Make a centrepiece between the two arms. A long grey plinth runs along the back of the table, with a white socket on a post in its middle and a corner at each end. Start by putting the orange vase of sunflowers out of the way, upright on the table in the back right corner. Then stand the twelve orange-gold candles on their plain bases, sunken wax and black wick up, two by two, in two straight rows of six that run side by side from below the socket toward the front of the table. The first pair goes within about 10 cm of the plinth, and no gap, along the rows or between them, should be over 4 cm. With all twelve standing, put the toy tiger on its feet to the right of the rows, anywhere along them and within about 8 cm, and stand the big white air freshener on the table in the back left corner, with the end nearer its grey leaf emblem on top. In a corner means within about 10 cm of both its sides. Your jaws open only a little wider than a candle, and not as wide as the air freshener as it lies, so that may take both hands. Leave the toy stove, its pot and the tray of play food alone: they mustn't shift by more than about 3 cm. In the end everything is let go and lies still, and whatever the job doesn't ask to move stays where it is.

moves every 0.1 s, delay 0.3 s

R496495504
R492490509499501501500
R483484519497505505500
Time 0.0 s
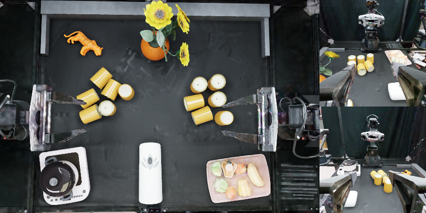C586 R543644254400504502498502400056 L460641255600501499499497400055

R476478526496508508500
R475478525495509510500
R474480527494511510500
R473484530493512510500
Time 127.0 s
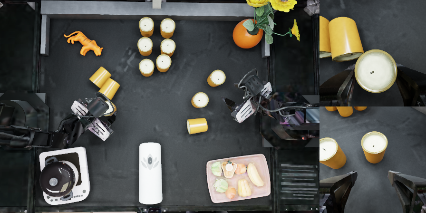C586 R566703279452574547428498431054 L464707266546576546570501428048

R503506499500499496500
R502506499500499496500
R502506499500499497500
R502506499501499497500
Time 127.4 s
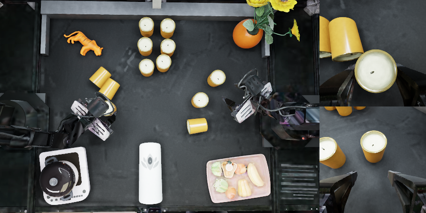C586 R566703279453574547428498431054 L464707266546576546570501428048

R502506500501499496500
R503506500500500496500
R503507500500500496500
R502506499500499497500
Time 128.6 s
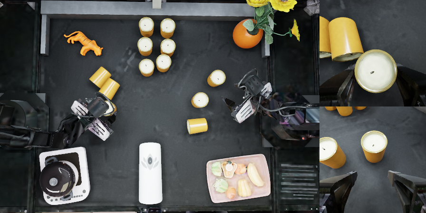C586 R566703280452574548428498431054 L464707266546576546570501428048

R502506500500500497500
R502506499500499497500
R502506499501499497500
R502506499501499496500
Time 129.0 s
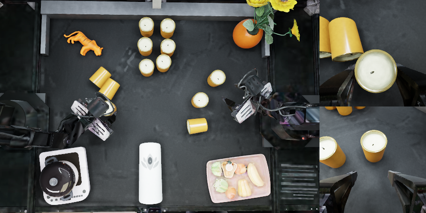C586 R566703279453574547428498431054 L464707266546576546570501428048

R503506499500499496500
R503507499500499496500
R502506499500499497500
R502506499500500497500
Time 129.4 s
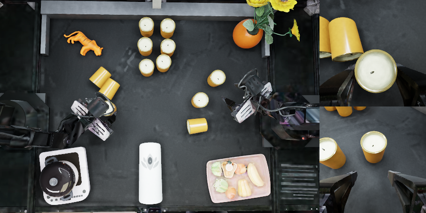C586 R566703280453574547428498431054 L464707266546576546570501428048

R503506499500500497500
R503506499500499496500
R497510507500499496500 L500488500
R491513514500500496500 L500477500
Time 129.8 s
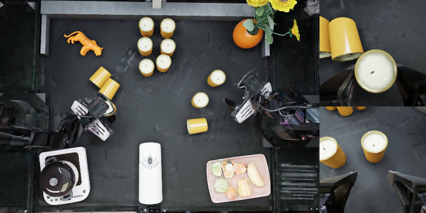C586 R566703279453574547428498431054 L464707266546576546570501428048

R487514518500500497500 L509468504500500499490
R484513519 L516467509499501499490
R487510514501498497500 L515475510
R488510512501498497500 L522486514
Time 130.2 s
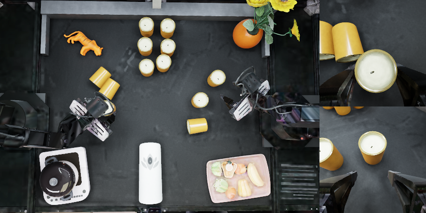C586 R564705283454575547427499431054 L465701266547576546568502427048

R488509511 L531493516499500499490
R488509513 L534498519499501500490
R489509512 L535501520499502500490
R490509511 L537502520
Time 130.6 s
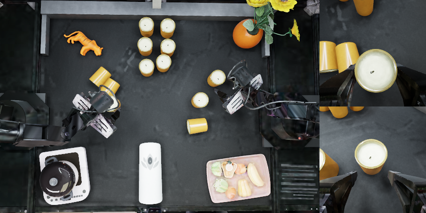C586 R560708287454575547428499430054 L472694270548576545567501426048

R492508508 L531502517
R495505506 L532503517499501500490
R497504503 L534503517499502500490
R498504501 L525502513
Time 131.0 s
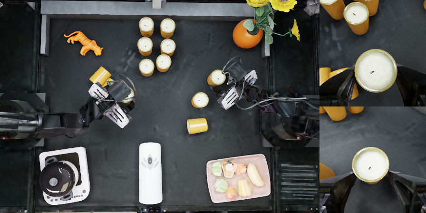C586 R557709291454575547429500430054 L484694277549576543566501425048

R498504501 L520508510499501499490
R499504501 L518513508
R499504501 L516513508
R499504501 L510513505
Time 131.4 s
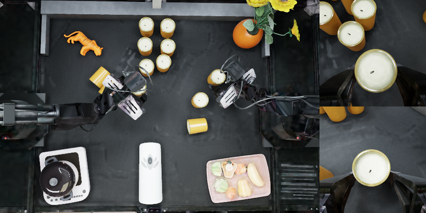C586 R556710291454575547429500430054 L492696282549576542564502423048

R499504501 L506513502
R499504501 L504512501
R499504501 L503509501
R499504501 L502506501
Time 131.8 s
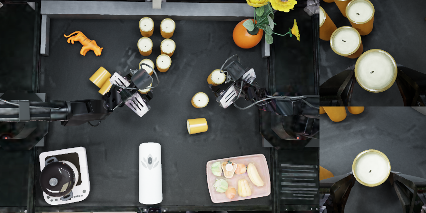C586 R556710291453575547429500430054 L496701284549576542563501423048

R499504501 L501507501
R499503501 L501508501
L500509501
L499509501
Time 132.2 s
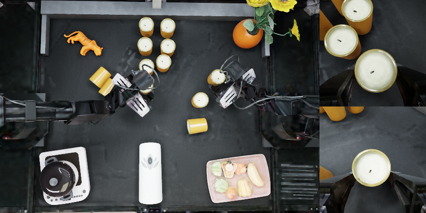C586 R556710292454576547429500430054 L497703284550576542563501422048

R499500500500500500460 L499507501
R500500500500500500460 L498505501
R500500500500500500460 L498504501
R500500500500500500460 L497503501
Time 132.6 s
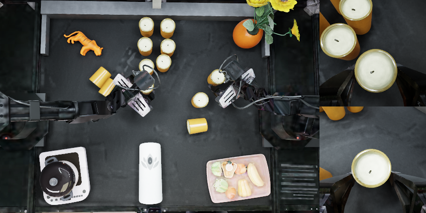C586 R556711292455576547429500430049 L497705284550576542563501422048

R500500500500500500460 L497503500
L498502500
L497503501
L498503500
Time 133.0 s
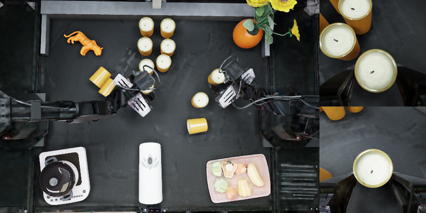C586 R556711292455576547429500430049 L497705284550576542563501422048

L498502500
L498502500
L498503501
L497502501
L498502500
L498502500
L497502501
L497502501
L498502500
L498502501
L498502500
L497502501
L498502500
L498502500
L497502501
L498502500
L498502500
L498502501
L498502500
L498502501
L498502500
L498502501
L498502500
L498502500
L499502499
hold
L499501500500501501514
L499501500500501501508
L499501500500501500507
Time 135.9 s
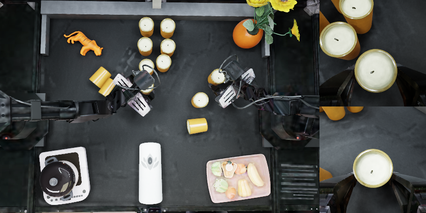C586 R556711292455576547429500430049 L497706284550576542564500423048

hold
hold
hold
R499489500501500501490 L495487497
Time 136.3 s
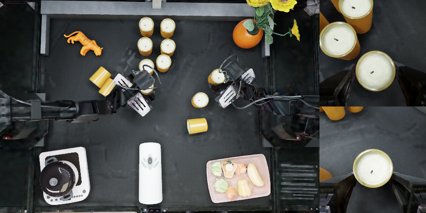C586 R556711292455576547429500430049 L497706284550576541563500422054

R499479500501500502490 L492472495
R490468498501496509490 L493469494503507499500
R482462497501494516490 L495475493506514498500
R486473498501494512490 L498486493505513499500
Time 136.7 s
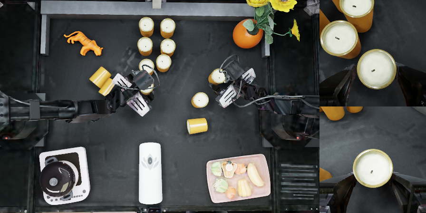C586 R557708292455575548429502430049 L496703284549576541563501422054

R480486497500491505490 L498490495505513500500
R470495494499489502490 L498492497506513500500
R464495494499488502490 L498491498506513500500
R461497494499486500490 L497491498507514500500
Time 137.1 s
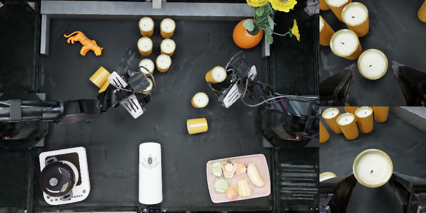C586 R551699291442568544434492425049 L494697282556574538552505415054

R459499493500485498490 L496491499507515500500
R461500495500486497490 L496492498507514500500
R461501494501487496490 L495492498507515500500
R459499494501486496490 L494492498508516501500
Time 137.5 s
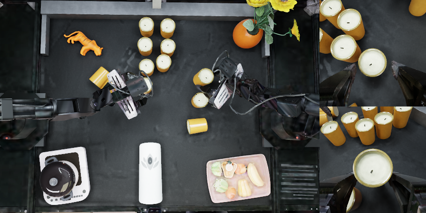C586 R537698288435569533446489417049 L493695282561571534537512408054

R465499493501489497490 L495494498506514501500
R464500492502489497490 L493495498507515502500
R460499492503488496490 L492494498509517502500
R471499494502492497490 L494495499507513501500
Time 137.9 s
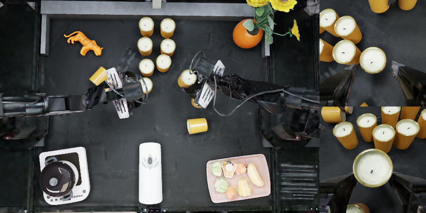C586 R525699287435572524457491410049 L491693281566570528520520404054

R477504494503493496490 L493497498507513502500
R478511495504493493490 L492498498508516503500
R482516495504494493490 L489498499509519504500
R488517496504495494490 L488498499510520504500
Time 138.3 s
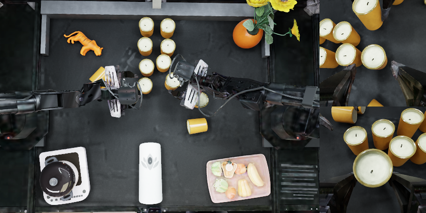C586 R515701286436575518466494406049 L488692281569569522503529404054

R494516497504496497490 L488499499510519504500
R495512499503497500490 L489499499510519504500
R495504498502498501490 L489499498509518504500
R497500498 L489499499509518505500
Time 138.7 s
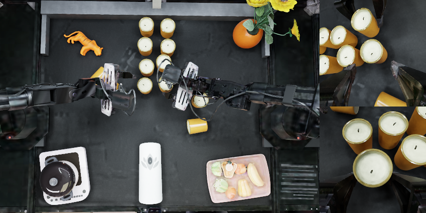C586 R512710285443580517469498405049 L484691280569571514478540411054

R500500498 L489500499509518506500
R500500497 L489500499510519506500
R501500498 L489500499510519506500
R500499498 L490499499510519506500
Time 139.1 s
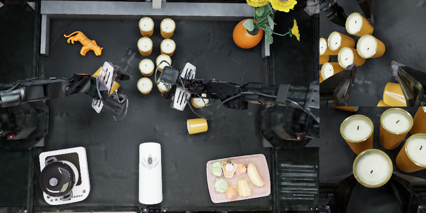C586 R510711285441579517470499405049 L480691280567574507456547424054

R500500497 L490499499510518506500
R500499497 L492497500511518506500
R500499497 L493496501511518506500
R500499498 L494496501511518507500
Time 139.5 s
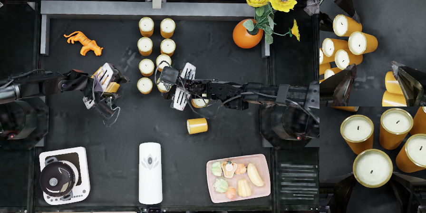C586 R510711285441579518470499404049 L475692280561579501436550442054

R500499498 L494497501511518507500
R500499497 L494496501511519507500
R500499498 L494497501511519507500
R500499498 L495497501510518507500
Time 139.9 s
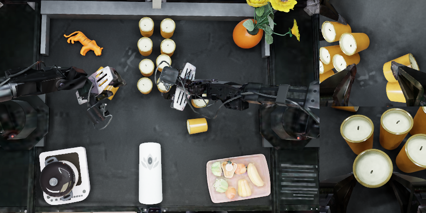C586 R510711285441579518470500404049 L471692280553585499421550465054

R500499498 L495498501510517508500
R500499498 L495498500510517508500
R500499498 L496499499510518509500
R500499498 L496500498510519509500
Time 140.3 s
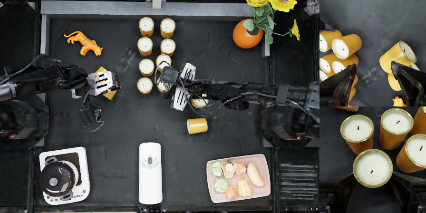C586 R510711285441579518471500404049 L467693281544590499411544489054

R501500497 L497502497510519510500
R501499498 L498504497510518511500
R500500498 L498506497509518511500
R500500498 L499506497509518511500
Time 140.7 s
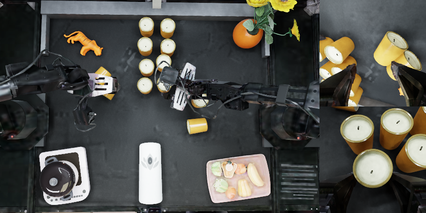C586 R510711285442579518470500404049 L464693281533594503406533514054

R501499498 L501506498509518511500
L502507497509518512500
L503507498509518512500
L504507498509518512500
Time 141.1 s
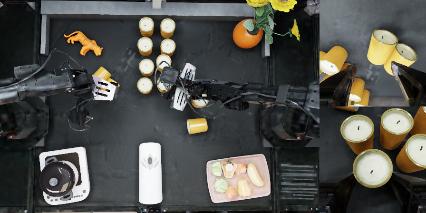C586 R510711285442579518470500404049 L462695282521597508408517536054

R500500498 L504504497505513508500
L504502497502507504500
L504501497
L505500497
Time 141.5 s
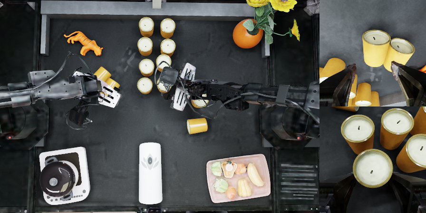C586 R510711285442579518471500404049 L462697282510598515415500553054

L504500496
L504500496
L504500496
L504500496
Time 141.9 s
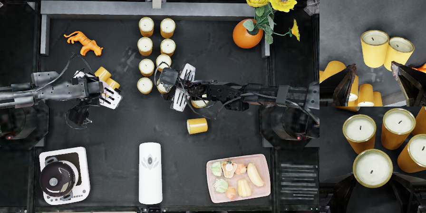C586 R510711284442579518471500404049 L462697282509598515416499554054

L504500496
L503500497
L502500498
L502500498
L502501498
L502500498
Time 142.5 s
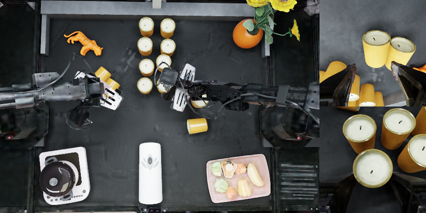C586 R510711284441579517471500404049 L462697282509598515416499555054

L502500498
L502500499
L502500498
R501499501500500500514 L502500499
R500499500500500501507 L502500498
R501500500500500500506 L502500499
R499498501 L502500498
L502500498
L502500499
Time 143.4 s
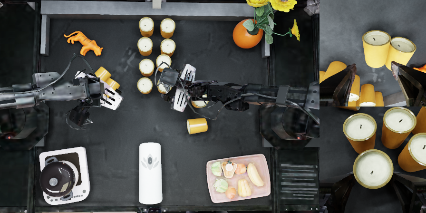C586 R510711284441579517471499404054 L462697282509598515416499555054

R509489498 L502507498
R519480495 L502515498
R523469493503498503500 L502521497
R523465493504497506500 L500523497
R519470494504497506500 L498519497
R521474494506495508500 L497518497
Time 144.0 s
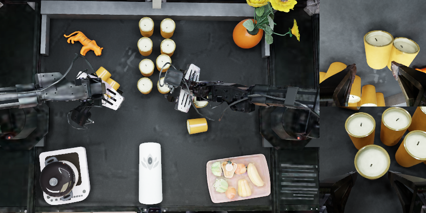C586 R516705283441579518471501404054 L464700282510598515417500556054

R526475492507492509500 L498518497
R521480494507493508500 L497517497
R526488495505494507500 L497513497
R533494493504494506500 L497512497
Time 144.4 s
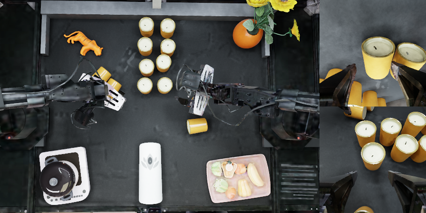C586 R524695280433572518477504403054 L464706282510598515417500556054

R532496493503494505500 L497511497
R534500492502494503500 L497508497
R536504491502493501500 L496505497
R534505492502493500500 L496504498
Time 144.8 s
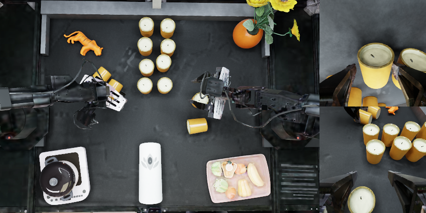C586 R534691277425564517483507402054 L464709281510598515417500556054

R534512492501494498500 L496504498
R533517492501494496500 L496504498
R529517493500495495500 L496503498
R520520495497496492500 L497503498
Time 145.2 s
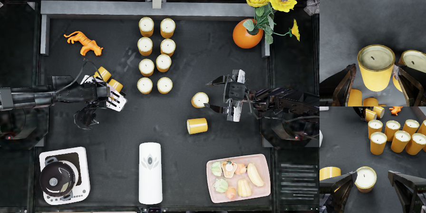C586 R546691274422562513490507401054 L464710281510598515417500556054

R512522498496497490500 L497503498
R508523499495497490500 L497503498
R506519500496498491500 L497502498
R503513501497499494500 L497502498
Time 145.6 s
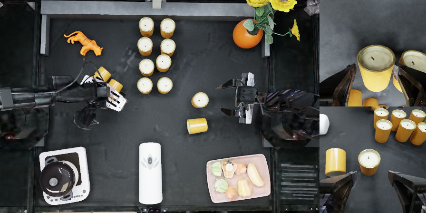C586 R553696272426566507495506400054 L464710281510598515417500556054

R500509503498500496500 L497502498
R498509504498500497500 L497502498
R497509504498500497500 L497502498
R497509504498500497500 L497502499
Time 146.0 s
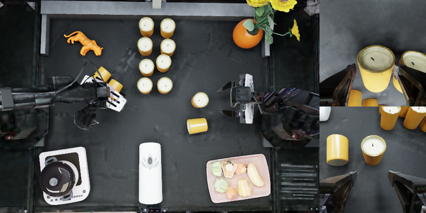C586 R556701270431572502498502400054 L464710281510598515417500556054

R497508504 L498502499
R497506504 L498502499
R497503505 L497502499500499501460
R498502504 L497502499500500501460
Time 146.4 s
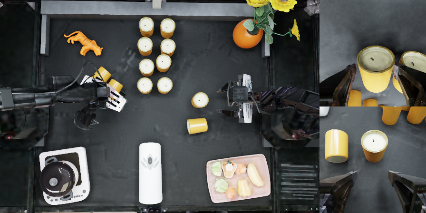C586 R556704270433574500500500400054 L464710281510598515417500556054

R498502504 L497502498500500501460
R498501504 L498501498500500500460
R497501504 L498502498500500501460
R498502503 L497502498
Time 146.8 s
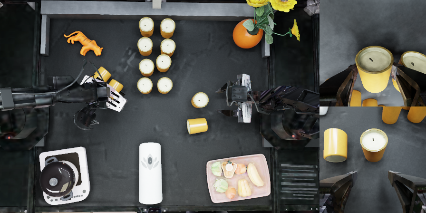C586 R556704270433574500499500400054 L464710281509598515417499556049

R498501503 L498502498
R498502503 L498502499
R498502503 L498501499
R498502503 L498501499
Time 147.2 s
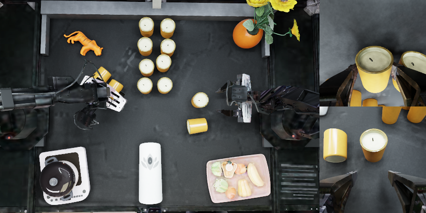C586 R556705270433574500499500400054 L464710281509598516417499556049

R498502503 L498501499
R498501503 L498501498
R498501503 L498501498
R498502503 L498501499
R498502503 L498501499
R498502503 L498501499
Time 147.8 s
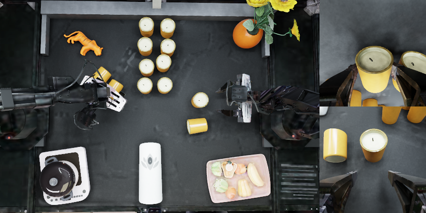C586 R556705270433574500500500400054 L464710281509598516417499556049

R498502503 L498501499
R498501504 L498501499
R498501503 L498501499
R498501503 L498501499
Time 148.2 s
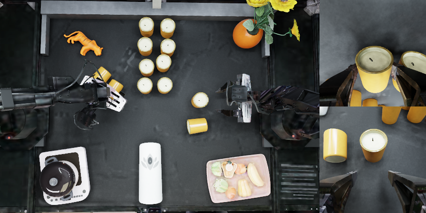C586 R556704271433574500499500400054 L464710281509598516417499556049

R498502503 L498502499
R498501504 L498501499
R498501504 L498501499
R498501503 L498501499
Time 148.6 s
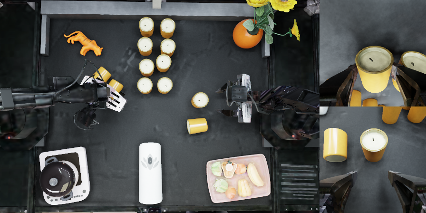C586 R556705270433574500500500400054 L464710281509598516417499556049

R498502503 L498501499
R498501504 L499501499
R498501504 L499502499
R498501503
R498502503
